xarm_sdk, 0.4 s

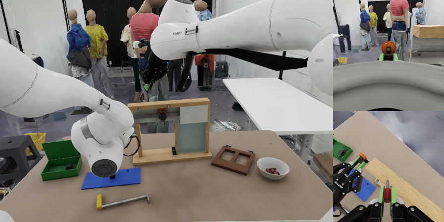R 569 48 358, 40 38 -83, 68 -73 -1, 14. L 570 195 208, 99 11 -3, 11 -99 -2, 22. Camera -268 -27 581, 93 1 -37, -1 -100 -4
right.set_servo_cartesian([568.9, 47.6, 357.6, -179.3, -33.5, 42.6])
right.set_gripper_position(136)
left.set_servo_cartesian([569.8, 194.5, 208.5, -146.6, -88.0, -26.9])
left.set_gripper_position(213)

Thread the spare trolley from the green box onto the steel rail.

right.set_servo_cartesian([568.9, 47.9, 357.7, -179.4, -33.5, 42.7])
right.set_gripper_position(0)
left.set_servo_cartesian([573.4, 183.6, 209.9, -2.8, -85.2, -172.1])
left.set_gripper_position(5)
